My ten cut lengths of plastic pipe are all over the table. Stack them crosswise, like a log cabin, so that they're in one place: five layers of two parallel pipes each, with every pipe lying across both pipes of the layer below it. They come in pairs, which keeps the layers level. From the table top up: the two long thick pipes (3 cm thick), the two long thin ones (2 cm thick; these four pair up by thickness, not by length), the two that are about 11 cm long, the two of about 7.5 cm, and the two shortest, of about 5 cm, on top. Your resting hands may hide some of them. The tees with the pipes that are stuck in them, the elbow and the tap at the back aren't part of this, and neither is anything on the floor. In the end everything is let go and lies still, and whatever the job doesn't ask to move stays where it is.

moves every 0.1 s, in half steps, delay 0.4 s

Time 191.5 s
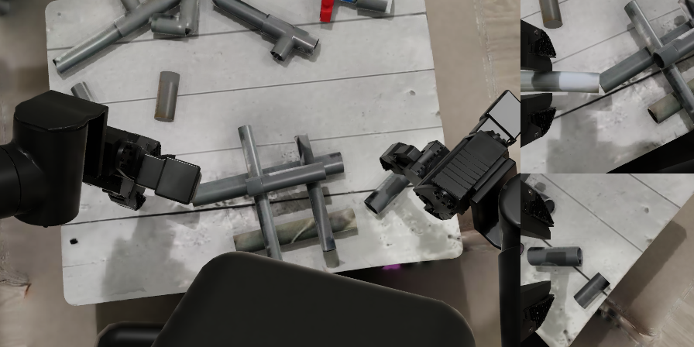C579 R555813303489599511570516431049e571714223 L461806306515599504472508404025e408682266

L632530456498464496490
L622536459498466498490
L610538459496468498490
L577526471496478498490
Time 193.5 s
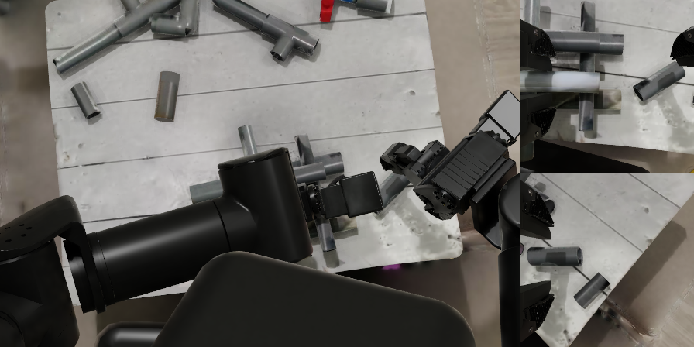C579 R555813303489599511570516431049e571714223 L511812293512599512524509403025e446706256

hold
hold
hold
L500500498500500500514
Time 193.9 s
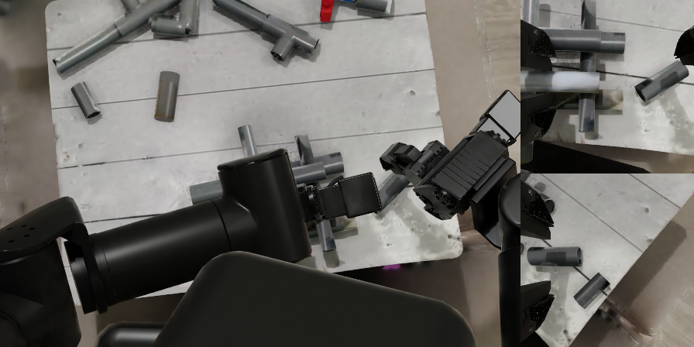C579 R555813303489599511570516431049e571714223 L511813292512599512524509403025e447706256

L500500498500500500509
L500500500500500500507
hold
hold
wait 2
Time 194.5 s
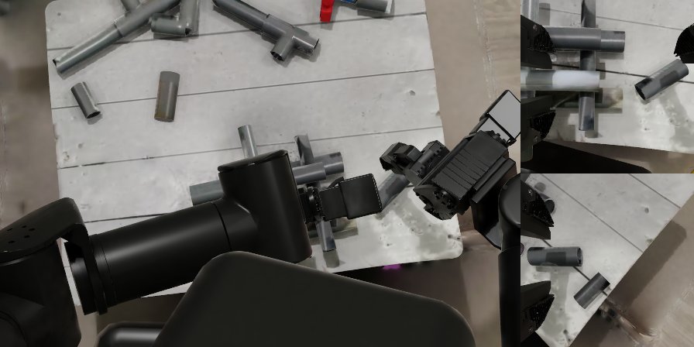C579 R555813303489599511570516431049e571714223 L511813292512599512524509403032e447706256

L500490500
L500478500
L498458504
L494444508500496498500
L475450531500480492500
L454462548503466488500
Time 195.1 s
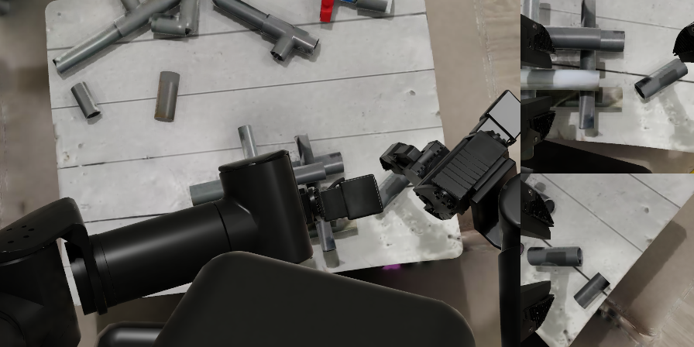C579 R555813303489599511570516431049e571714223 L512811292512599512524509403033e446706256

L419484568505448484506
L408498580505436478506e440510445
L394522589507430478509e455512440
L394536591511430478506
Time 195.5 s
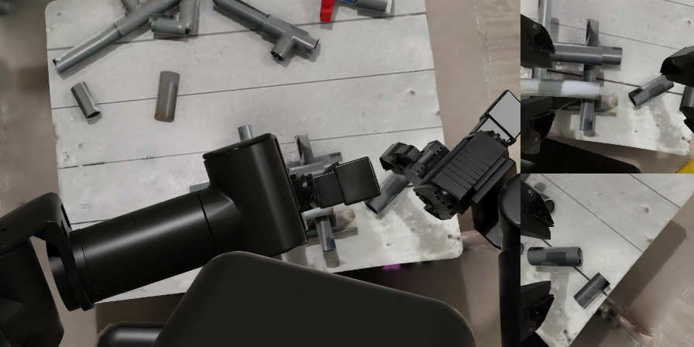C579 R555813303489599511570516431049e571714223 L509802296514598513533508406033e441706255

L390548583513428481508
L388552581515428483505
L403544576515434485507
L409538570515438489505
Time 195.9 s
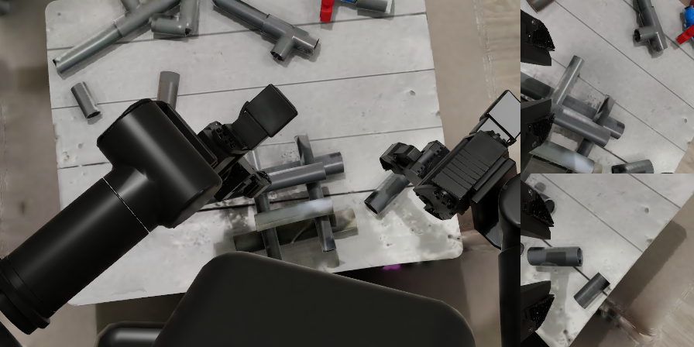C579 R555813303489599511570516431049e571714223 L492802314520594528571505430040e432708245

L440524547512456493500
L465516524506474496500
L488508509502490498500e496498508
L496502504e490496508
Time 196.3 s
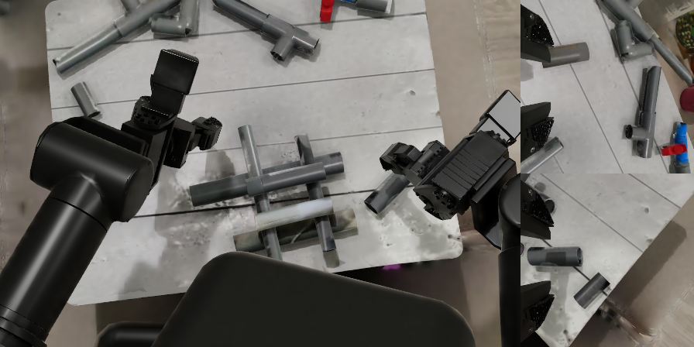C579 R555813303489599511570516431049e571714223 L468811334511586549597501477049e434711237

L496498504
hold
L496500500
L496500500
